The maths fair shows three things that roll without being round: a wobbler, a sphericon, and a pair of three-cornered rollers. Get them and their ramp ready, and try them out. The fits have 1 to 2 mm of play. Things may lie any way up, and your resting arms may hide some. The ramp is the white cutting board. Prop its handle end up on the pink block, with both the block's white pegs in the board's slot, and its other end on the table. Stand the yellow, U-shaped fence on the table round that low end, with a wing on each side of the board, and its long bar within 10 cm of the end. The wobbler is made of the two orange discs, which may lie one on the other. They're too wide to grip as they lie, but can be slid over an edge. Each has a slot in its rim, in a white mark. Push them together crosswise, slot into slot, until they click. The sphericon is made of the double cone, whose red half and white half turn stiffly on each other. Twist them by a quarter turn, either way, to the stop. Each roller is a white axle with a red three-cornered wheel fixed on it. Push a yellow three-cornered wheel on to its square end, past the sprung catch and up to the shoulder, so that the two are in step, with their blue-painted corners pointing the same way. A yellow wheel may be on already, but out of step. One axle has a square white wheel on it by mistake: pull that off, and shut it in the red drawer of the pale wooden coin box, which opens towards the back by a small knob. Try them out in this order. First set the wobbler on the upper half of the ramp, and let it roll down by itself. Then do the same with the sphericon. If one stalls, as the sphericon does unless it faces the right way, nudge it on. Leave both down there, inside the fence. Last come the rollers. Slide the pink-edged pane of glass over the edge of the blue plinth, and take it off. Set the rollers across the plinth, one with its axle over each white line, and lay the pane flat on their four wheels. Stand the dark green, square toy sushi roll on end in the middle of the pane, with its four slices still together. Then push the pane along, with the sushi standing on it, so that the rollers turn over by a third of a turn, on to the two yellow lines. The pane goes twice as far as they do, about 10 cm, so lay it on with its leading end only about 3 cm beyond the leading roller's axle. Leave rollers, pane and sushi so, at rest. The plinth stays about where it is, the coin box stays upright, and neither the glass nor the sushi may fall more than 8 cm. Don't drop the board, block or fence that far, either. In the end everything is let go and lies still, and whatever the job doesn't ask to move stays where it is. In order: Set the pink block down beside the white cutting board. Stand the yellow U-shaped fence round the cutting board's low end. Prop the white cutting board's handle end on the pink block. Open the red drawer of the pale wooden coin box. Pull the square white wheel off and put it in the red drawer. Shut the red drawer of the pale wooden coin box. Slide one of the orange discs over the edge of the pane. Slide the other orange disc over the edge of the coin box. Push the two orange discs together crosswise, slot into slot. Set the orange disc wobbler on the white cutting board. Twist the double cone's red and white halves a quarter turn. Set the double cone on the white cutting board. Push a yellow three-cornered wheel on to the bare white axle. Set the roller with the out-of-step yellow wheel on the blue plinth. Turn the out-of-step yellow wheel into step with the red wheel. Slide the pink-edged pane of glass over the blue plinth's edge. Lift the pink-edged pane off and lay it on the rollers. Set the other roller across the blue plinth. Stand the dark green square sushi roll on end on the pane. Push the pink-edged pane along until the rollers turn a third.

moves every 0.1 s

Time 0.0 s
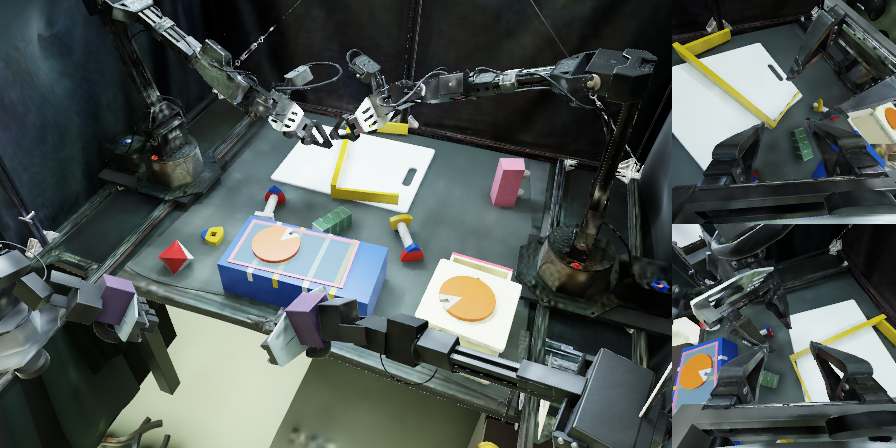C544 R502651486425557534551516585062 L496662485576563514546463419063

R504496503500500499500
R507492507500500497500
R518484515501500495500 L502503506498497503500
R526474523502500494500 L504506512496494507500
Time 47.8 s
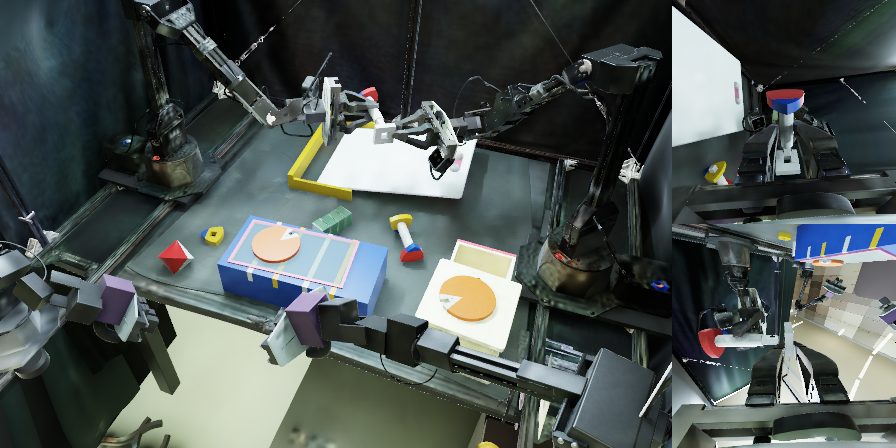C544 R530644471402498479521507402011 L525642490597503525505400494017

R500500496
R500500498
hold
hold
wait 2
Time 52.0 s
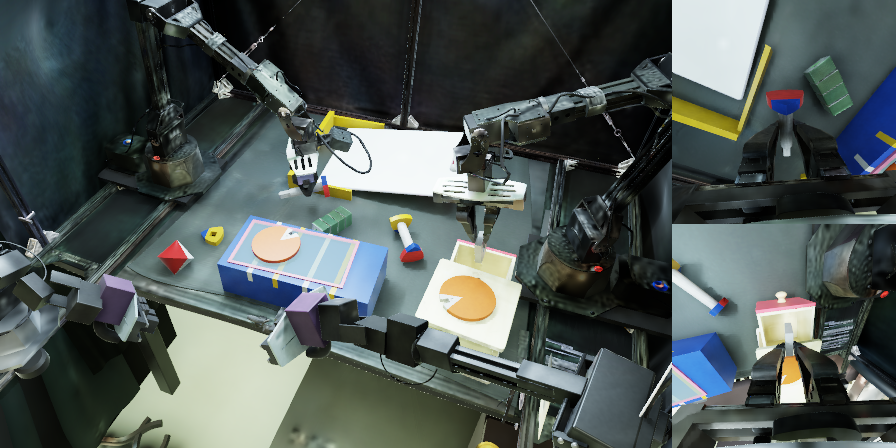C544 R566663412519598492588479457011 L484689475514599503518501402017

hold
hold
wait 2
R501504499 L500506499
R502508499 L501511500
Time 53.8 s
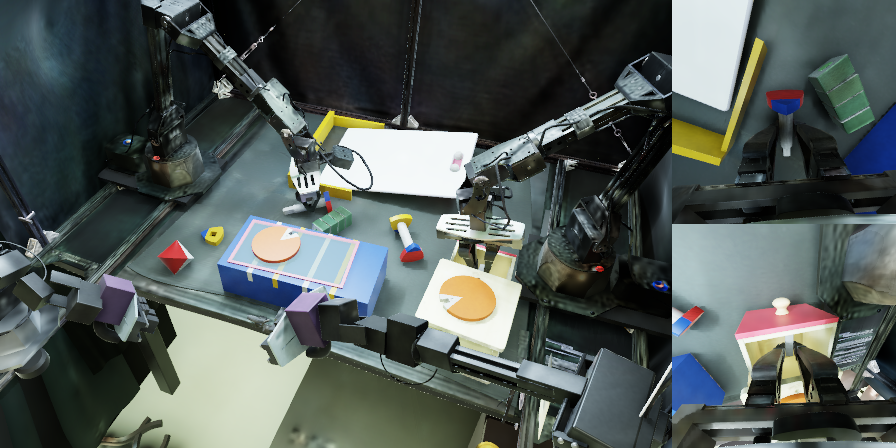C544 R570684410519598492588480457011 L486700474516599503519500402017

R503509497 L495503501
R503507497 L497502501
R503506497 L498502500501500501524
R503506498 L498501500501500501524
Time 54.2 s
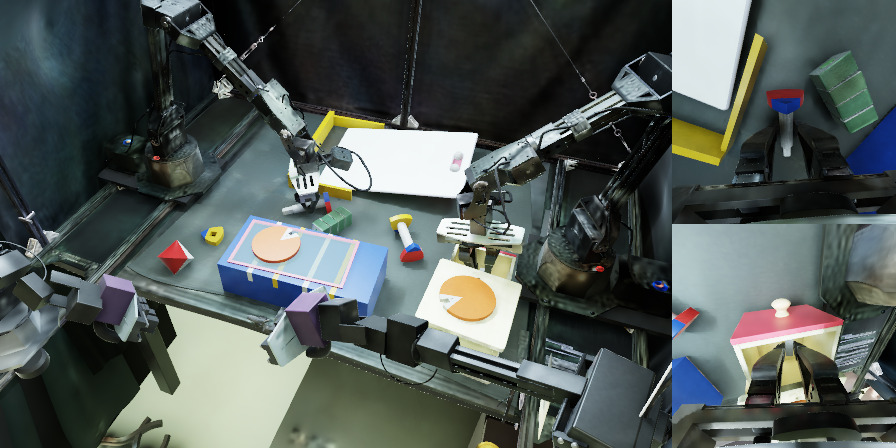C544 R570686410519598492588480457011 L485701474515599504519501402020

R502504498500500500514 L498501500501500501519
R502502498500499500514
R502501498500499499511
R503501498
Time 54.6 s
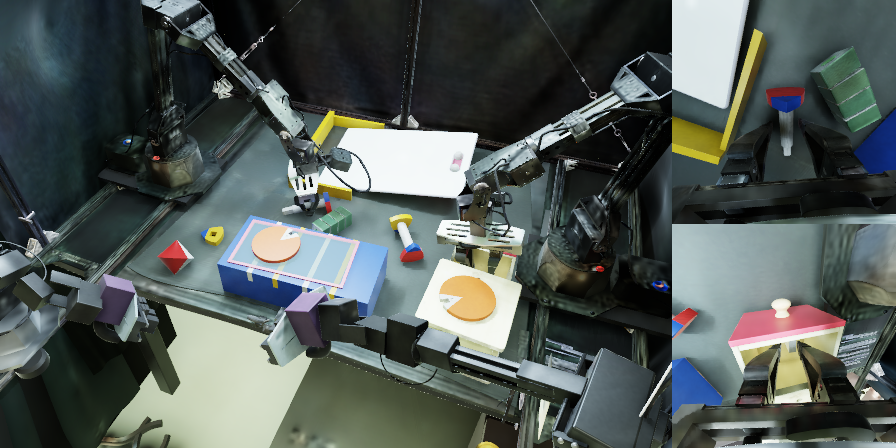C544 R570687410519598493588480457023 L484701474514599504518502402039

R502501498
R502501498
hold
hold
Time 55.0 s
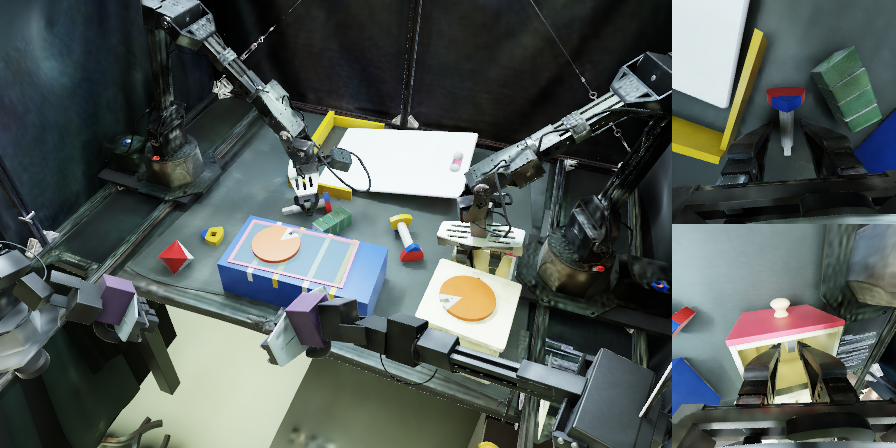C544 R571687409519598493588479457023 L484701474514599505519502402039

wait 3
R499493501 L500493500
R497487501 L499486500
R493472503 L498472495499499500500
R488459504 L498458490498497499500
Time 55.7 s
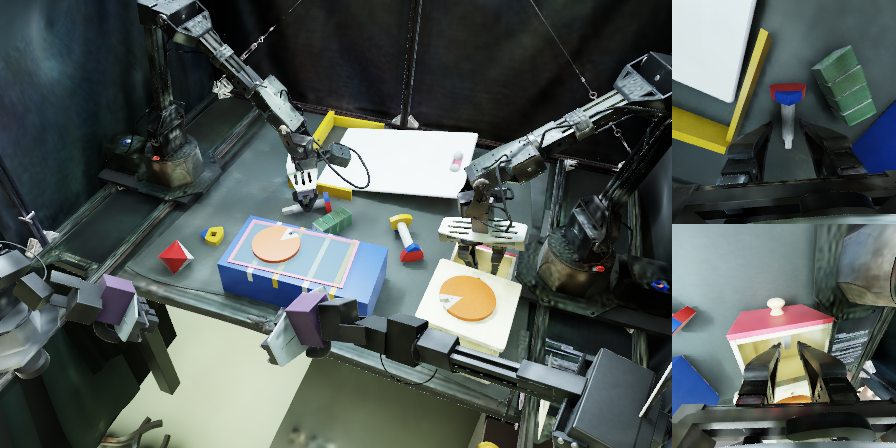C544 R571682409522597493588477458023 L483696474513599505520503402039

R488451512497501502500 L495454477498490499511
R489448520496502501500 L493453466497484499511
R496454534490504500500 L491458454497478500506
R503461542484506499500 L491461446496474500500
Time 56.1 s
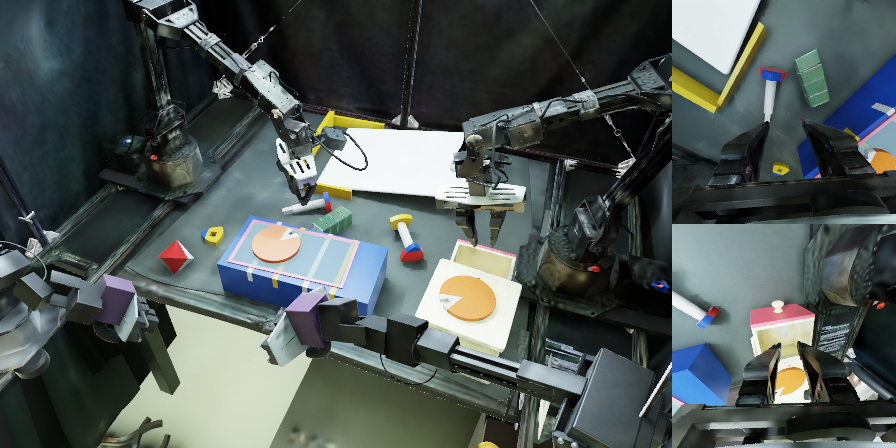C544 R570669415523596487587473459023 L481684465511599505539501408050

R511482544479509502500 L489466442496471501500
R517500540475510506500 L489470440496470502500
R518518527478509507477 L488475440497470503500
R518528515482509507477 L487477439497469503500
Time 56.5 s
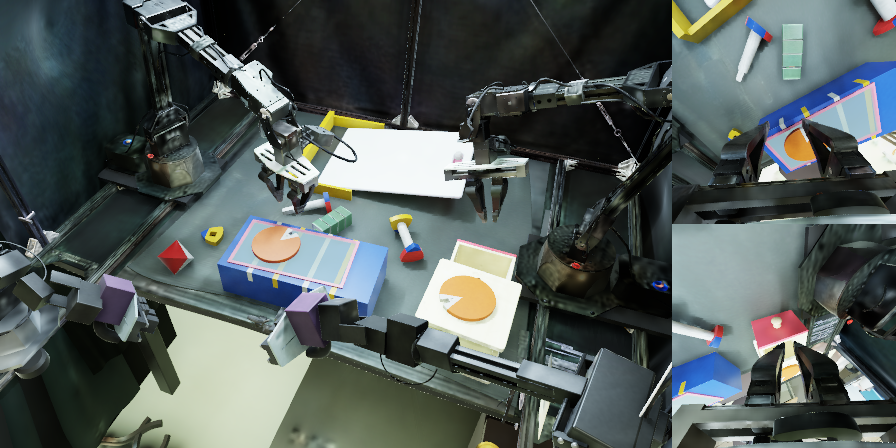C544 R576669429516588456584464459006 L477672441506600504575498434050

R511528504489505506489 L487481438496468502500
R506525501494504504500 L486483437496468502500
R501528499498502502500 L487487439496470502500
R499535498 L488491442496471502500
